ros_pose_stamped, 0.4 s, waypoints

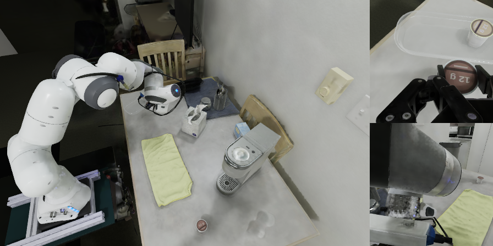R 464 454 88, -36 62 -70, 84 53 4, 46. Camera 361 -472 954, 23 61 -76, 93 -36 0
pose: {position: {x: 0.4642, y: 0.4543, z: 0.0883}, orientation: {x: -0.439, y: -0.811, z: -0.201, w: 0.332}}
gripper: {position: 0.0456}

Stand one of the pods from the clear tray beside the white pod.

pose: {position: {x: 0.4490, y: 0.2640, z: 0.1209}, orientation: {x: -0.441, y: -0.811, z: -0.182, w: 0.338}}
gripper: {position: 0.0059}
